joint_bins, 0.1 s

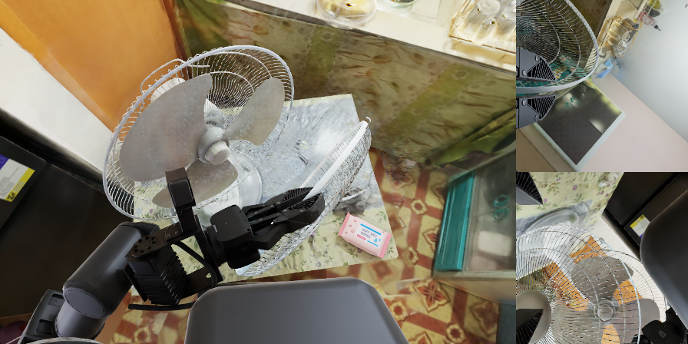R joints 14 -93 85 -140 43 5 -58, 94 -123 254, 63 77 -13, 55 -32 77, 108. L joints 2 32 -12 -161 105 41 34, 259 -63 473, 44 -89 -6, -64 -36 68, 17. Camera 143 21 898, 35 1 -94, 2 -100 0

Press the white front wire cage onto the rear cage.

127 130 127 127 129 132 128 255 132 128 137 127 137 130 128 0
